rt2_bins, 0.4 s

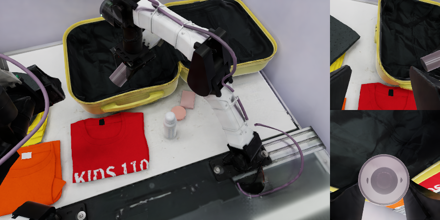R 377 -22 154, 11 9 -99, -90 -42 -14, 48. L 293 202 268, 97 -8 -24, -2 -97 25, 91. Camera -117 -8 719, 47 -15 -87, -31 -95 -1

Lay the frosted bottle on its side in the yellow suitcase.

0 137 131 98 140 153 115 170 128 128 128 128 128 128 0
